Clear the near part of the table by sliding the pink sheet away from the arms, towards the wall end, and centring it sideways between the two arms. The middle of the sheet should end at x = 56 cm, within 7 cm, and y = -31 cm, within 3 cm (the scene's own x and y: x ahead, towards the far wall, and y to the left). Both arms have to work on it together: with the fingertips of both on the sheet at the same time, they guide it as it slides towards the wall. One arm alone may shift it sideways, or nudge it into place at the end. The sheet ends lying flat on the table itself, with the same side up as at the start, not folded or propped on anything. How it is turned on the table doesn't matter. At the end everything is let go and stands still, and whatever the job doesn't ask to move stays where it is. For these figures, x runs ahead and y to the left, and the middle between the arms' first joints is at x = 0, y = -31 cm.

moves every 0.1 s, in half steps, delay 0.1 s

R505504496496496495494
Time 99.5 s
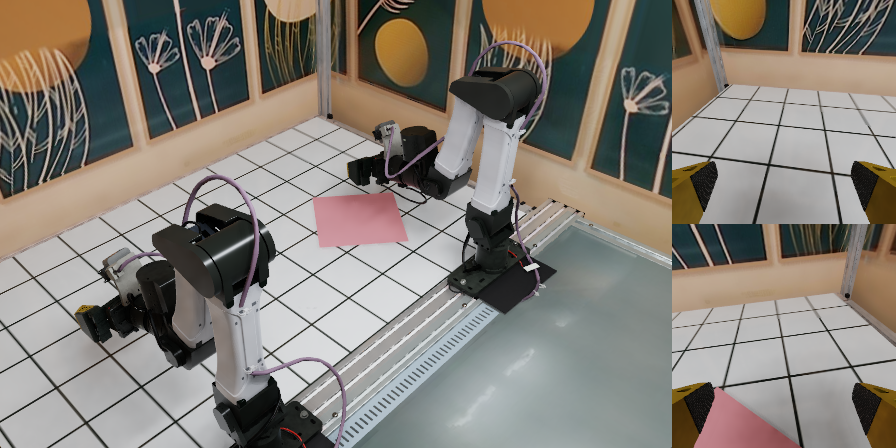C536 R517690571439522576579507561093 L401687455422517560560498580093

R509508490492494490494
R517512483486486480490
R523512476482480475493
R526524471477476468490
R521538464473470463493
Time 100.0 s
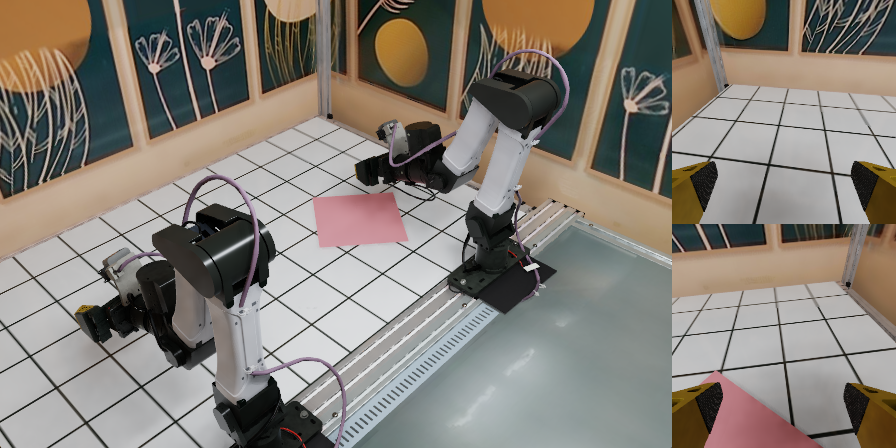C536 R521692570439532572577505563080 L401687455422517560560498580093

R515544465470468460490
R513540467471468462493
R512538468472466464490
R512534470475468467493
R507522474482474475500
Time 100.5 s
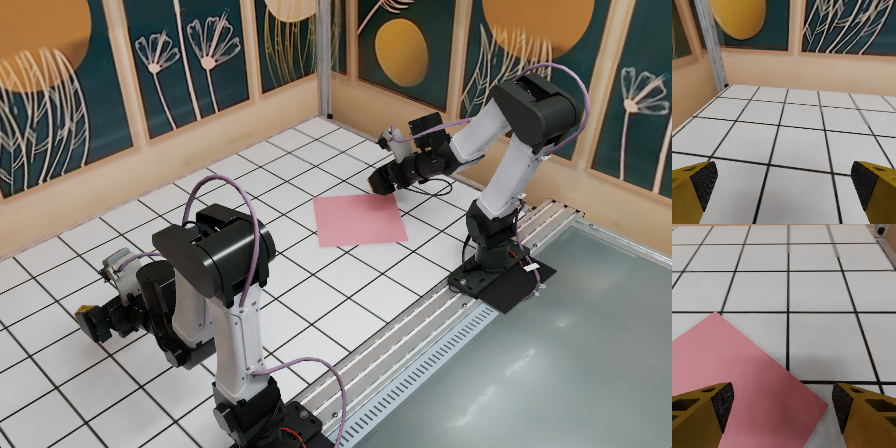C536 R526700565440558555568500573065 L401687455422517560560498580093

R502518478484476480493
R502514482485480482493
R500512489487482483500
R499510492488482485500
R500506494492486490500
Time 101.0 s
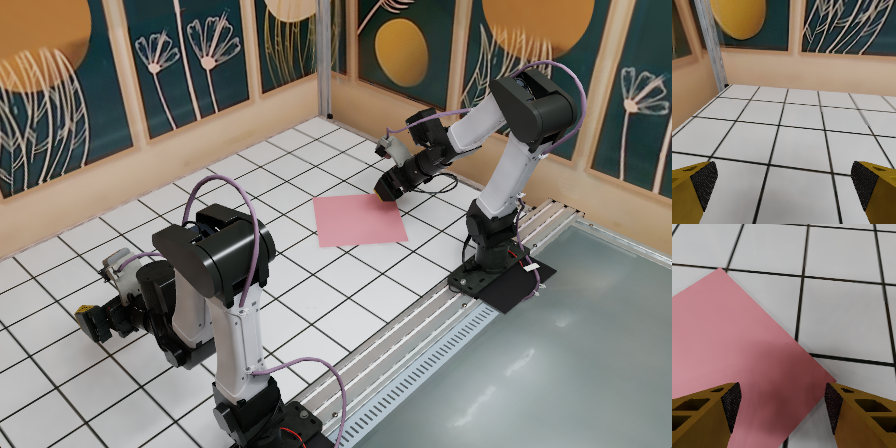C536 R528705562444571542560499580057 L401687455422517560560498580093

R500506496490486491500
R498506494490486491500
R495502498492488490500
R493498498494490496500
R494494500497492499500
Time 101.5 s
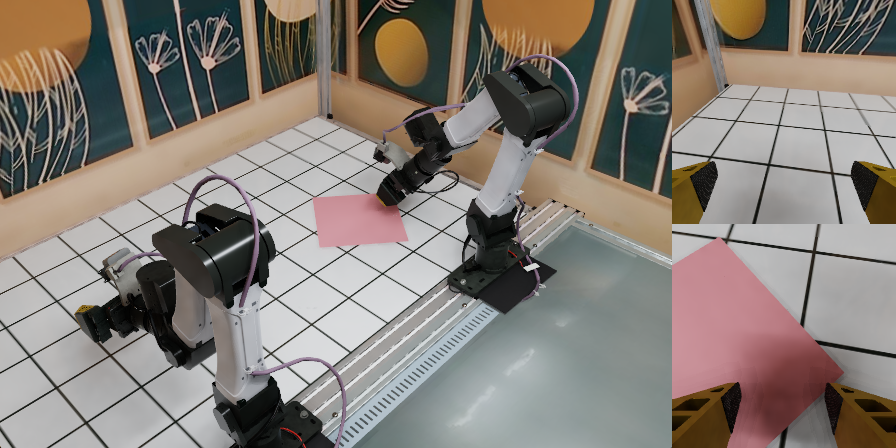C536 R529708561447577535556500583057 L401687455422517560560498580093

R494492500498494501500
R492490501
R493488503
R491488503
R491488503
R491488503
R491488503
R491488503
R491488503
R491488503
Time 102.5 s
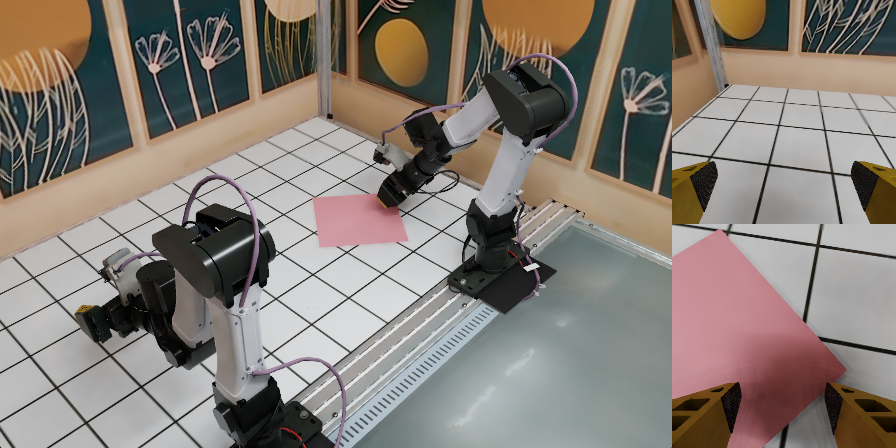C536 R530708560448578534555500584057 L401687455422517560560498580093

R493490503
R496494501
hold
hold
hold
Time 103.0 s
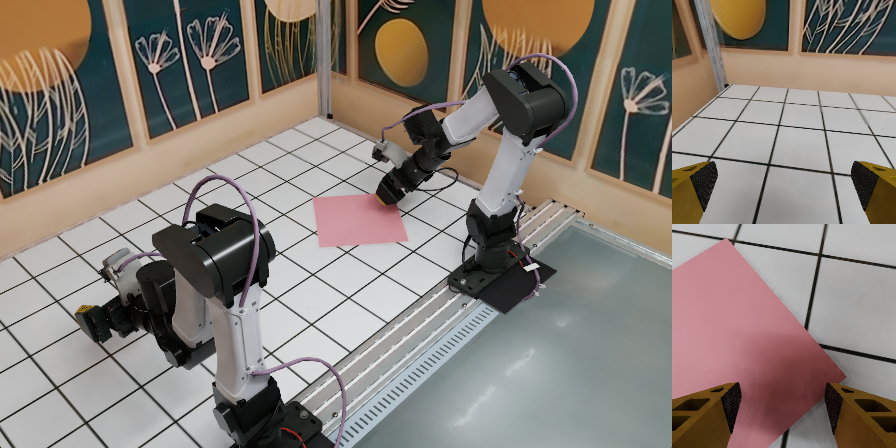C536 R529707561446578533553501585057 L401687455422517560560498580093

hold
R491506493500498500469
R483512483500496500469
R486526484500498500484
R490536491
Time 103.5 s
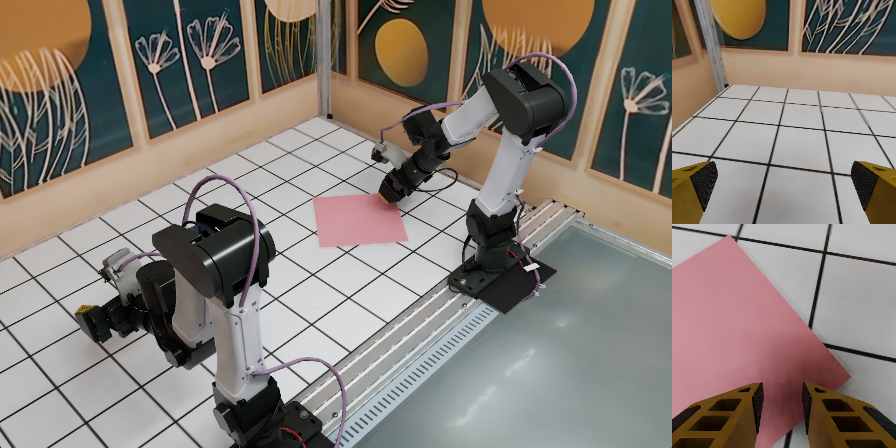C536 R528708560446578531552501586027 L401687455422517560560498580093

R507550491498504494500
R519554487497506491500
R516548479496504489500
R514544474497502486500
R502544459496500484500
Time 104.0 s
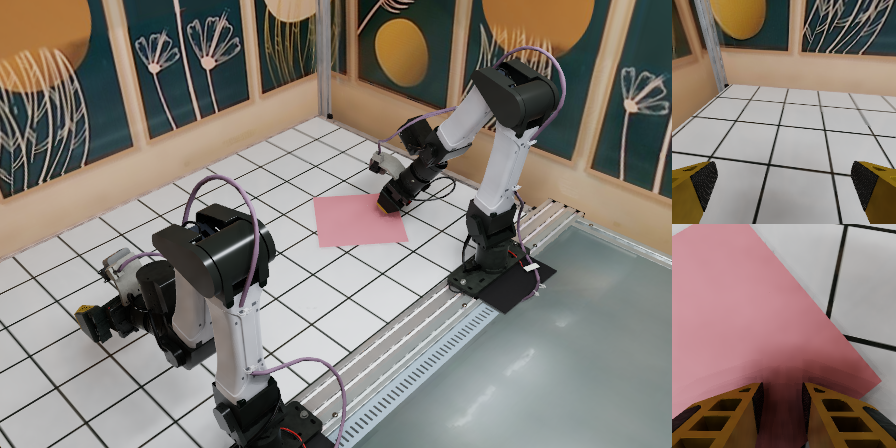C536 R527714558447580529550502586027 L401687455422517560560498580093

R492546443492498484500
R478546423489496487500
R473548410486496486500
R471548400484498487500
R473548399484498485500
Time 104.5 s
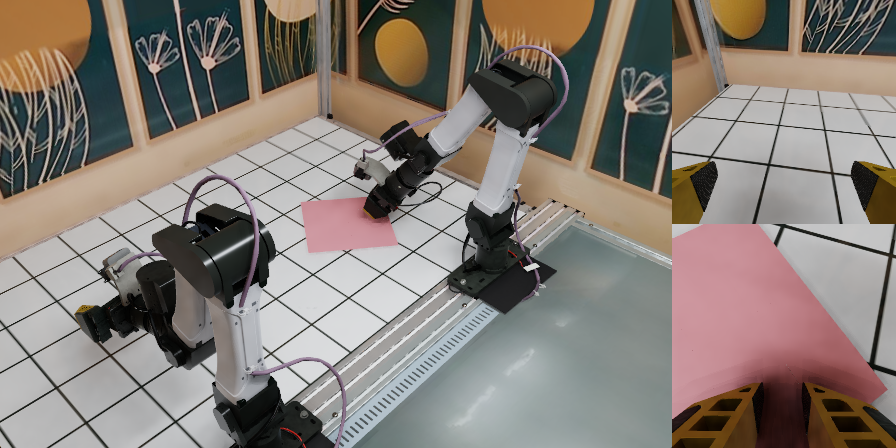C536 R518713552446579529544497590026 L401687455422517560560498580093

R487548413484502485500
R488550417486504484500 L508500504497502499489
R483550415485502482500 L516502509495504498489
R485550414485498482500 L518502508495506498493
R485550414484498480500 L532498518492510496488
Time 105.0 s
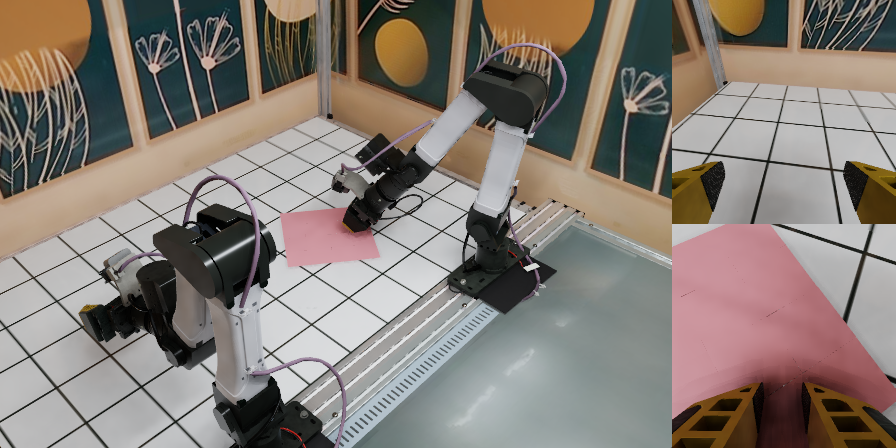C536 R505713539443578527539496592026 L402688455422519560561498579083

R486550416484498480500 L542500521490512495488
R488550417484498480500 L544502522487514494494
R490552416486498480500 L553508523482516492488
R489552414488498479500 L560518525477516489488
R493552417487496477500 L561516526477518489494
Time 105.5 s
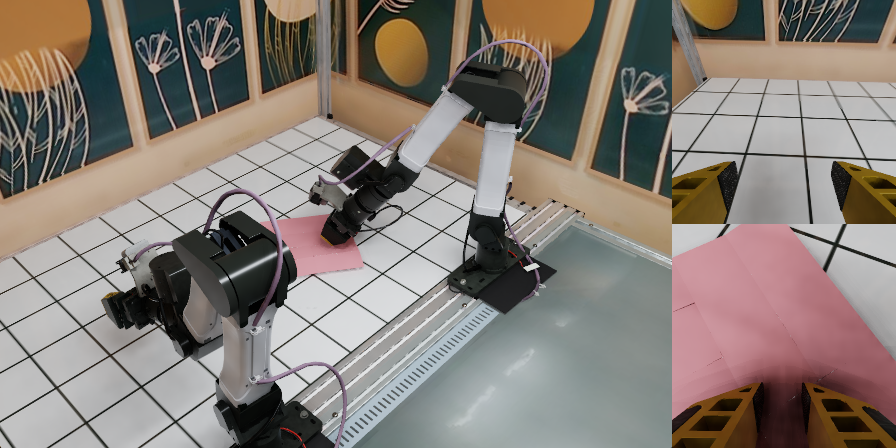C536 R493713528442578524535498594026 L411688460429525566568500573063

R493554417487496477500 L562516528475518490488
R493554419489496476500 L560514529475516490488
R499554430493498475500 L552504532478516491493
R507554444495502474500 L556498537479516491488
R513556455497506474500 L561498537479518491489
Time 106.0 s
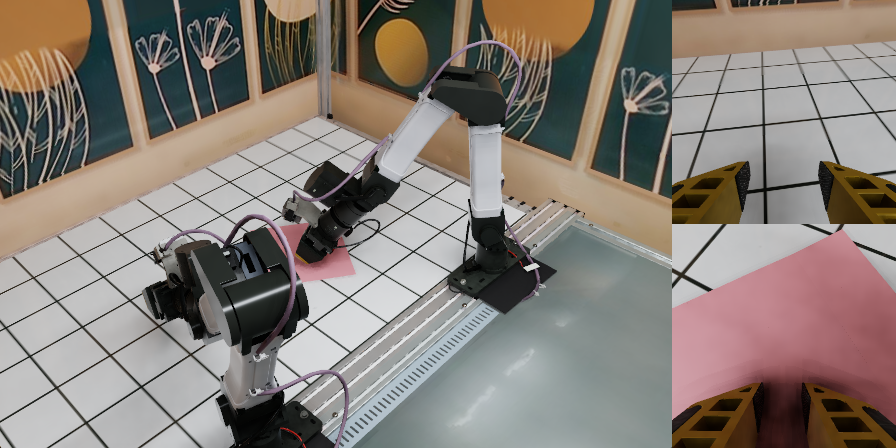C536 R480713512438577514526502597026 L425693465442540571579504562045

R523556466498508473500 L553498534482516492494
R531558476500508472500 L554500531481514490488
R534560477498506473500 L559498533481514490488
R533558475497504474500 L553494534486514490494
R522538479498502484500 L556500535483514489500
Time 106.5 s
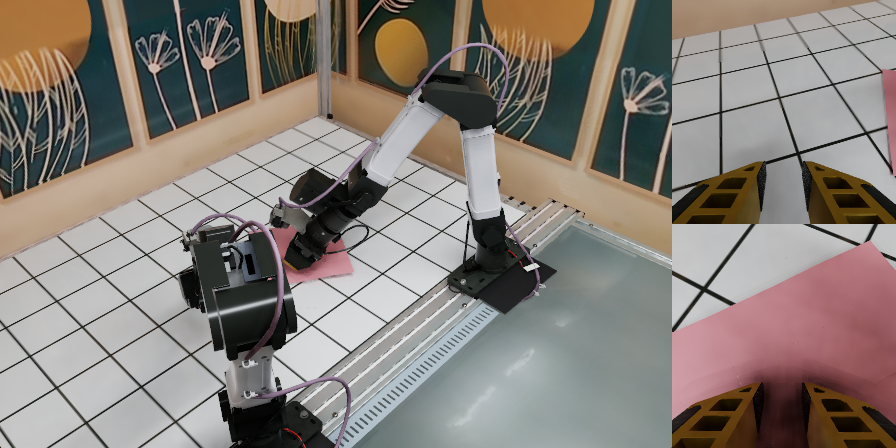C536 R475713508440578517527500596026 L438695472456553573587506548026

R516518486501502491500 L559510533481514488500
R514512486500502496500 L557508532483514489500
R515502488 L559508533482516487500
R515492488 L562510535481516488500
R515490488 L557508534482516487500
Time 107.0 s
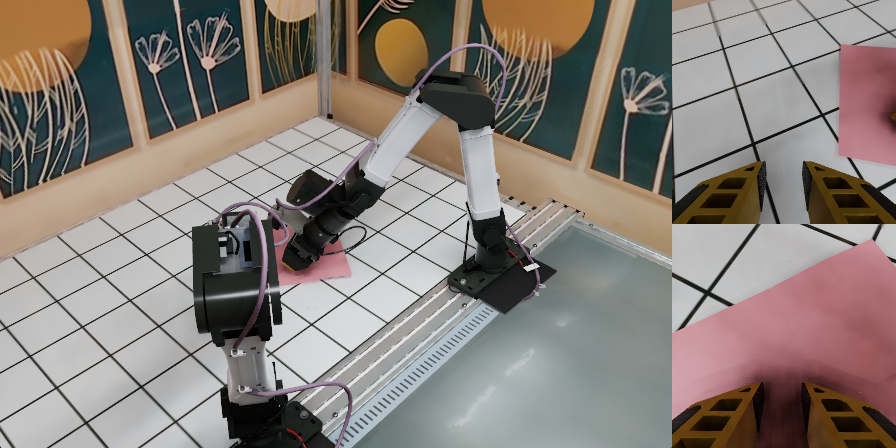C536 R475713508441579517527500596026 L450698477468564570593506537026

R519474489501502497500 L557510534484516487500
R520462490 L551512528485514488500
R520454490 L552510530487516488500
R512452493500504506500 L548506527489514489500
R507458495500504506500 L536500521492510490500
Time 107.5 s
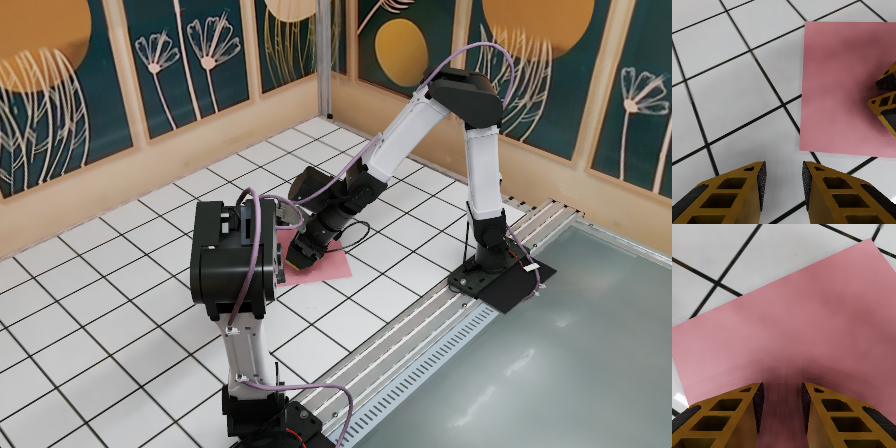C536 R477711506443581516526499597026 L459702482478573565596505527026

R511464494501504508500 L529498519495508491500
R514468493501504508500 L526498518495506491500
R516470492501504508500 L524498519495506493500
R523476494502504506500 L526498518497506493500
R530486495501506504500 L524496519497506493500
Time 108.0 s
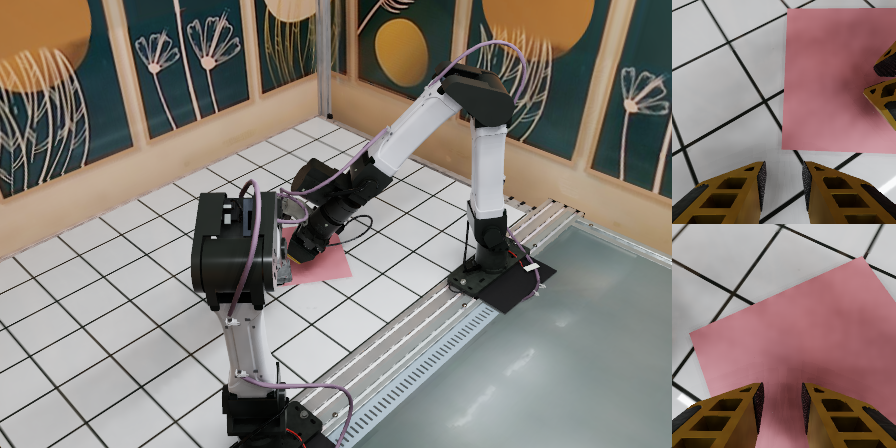C536 R478706505441579515525500597026 L463704483482576563597503523026

R535490496503506503500 L523496517497506493500
R531490497503506503500 L522494519498506494500
R523490500503508503500 L519492516498506494500
R518490504503508503500 L514492516500504496500
R517494506503508503500 L511490513
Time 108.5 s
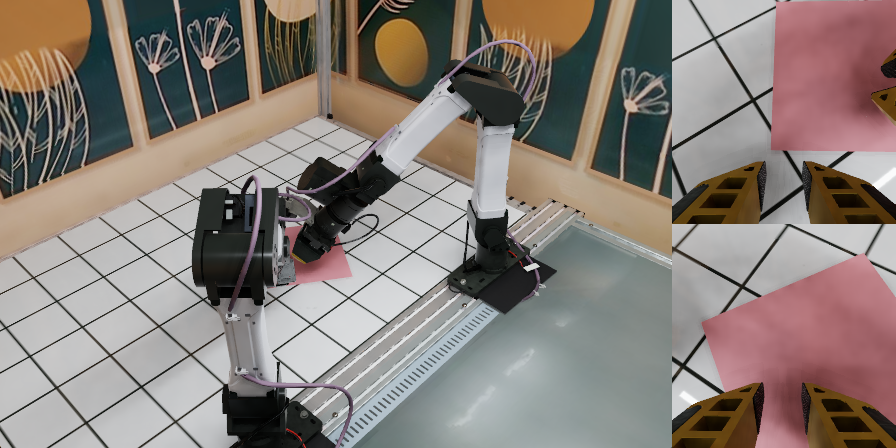C536 R480705503440579514523500597026 L465705484485577561598502521026

R517494506503508503500 L511490513
R515492507503508503500 L511490513
R515492507503508503500 L511490513
R515492507503508503500 L511490513
R513492506503508503500 L511490513
R514492508503508503500 L509492512
R513490506504508505500 L505494509
R513490506504508505500 L503498503
